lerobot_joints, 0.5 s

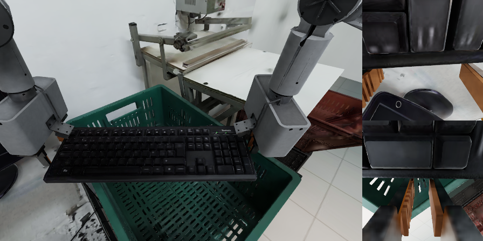R joints -122 -88 45 -79 103 -46, 559 -166 167, 10 -1 -99, 99 1 10, 12. L joints -58 72 -66 -103 111 40, 553 300 165, 0 13 -99, -100 -3 0, 64. Base. Camera 296 0 481, 75 1 -66, 1 -100 -1
{"right_j1.pos": -122.3, "right_j2.pos": -88.1, "right_j3.pos": 45.0, "right_j4.pos": -78.5, "right_j5.pos": 103.0, "right_j6.pos": -46.4, "right_grip.pos": 18, "left_j1.pos": -57.9, "left_j2.pos": 71.8, "left_j3.pos": -65.9, "left_j4.pos": -102.7, "left_j5.pos": 111.2, "left_j6.pos": 39.8, "left_grip.pos": 94, "forward.pos": 0.0, "left.pos": 0.0, "turn_left.pos": 0.0}

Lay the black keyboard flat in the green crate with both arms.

{"right_j1.pos": -122.3, "right_j2.pos": -88.1, "right_j3.pos": 45.0, "right_j4.pos": -78.5, "right_j5.pos": 103.0, "right_j6.pos": -46.4, "right_grip.pos": 17, "left_j1.pos": -57.9, "left_j2.pos": 71.8, "left_j3.pos": -66.0, "left_j4.pos": -102.7, "left_j5.pos": 111.2, "left_j6.pos": 39.7, "left_grip.pos": 92, "forward.pos": 1.4, "left.pos": -2.8, "turn_left.pos": -2.9}
